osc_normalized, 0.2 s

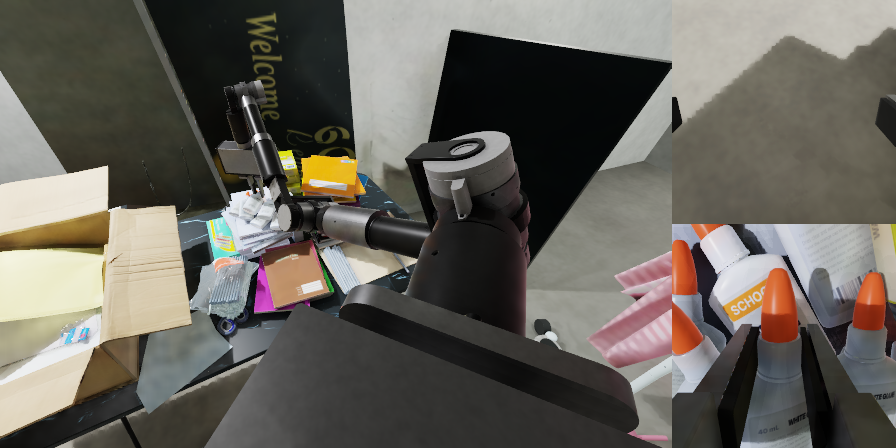R 642 -693 166, -5 -6 -100, -97 -22 6, 16. L 648 408 -288, 75 -1 -66, 0 -100 2, 82. Base. Head -66 41. Camera 97 -70 741, 31 -68 -66, -91 -42 0

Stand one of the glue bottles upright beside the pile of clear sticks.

[-0.059, 0.036, 0.205, -0.011, -0.120, 0.099, 1.00, 0.000, 0.000, 0.000, 0.000, 0.000, 0.000, -1.00, 0.000, 0.000, 0.000, 0.000, 0.000]
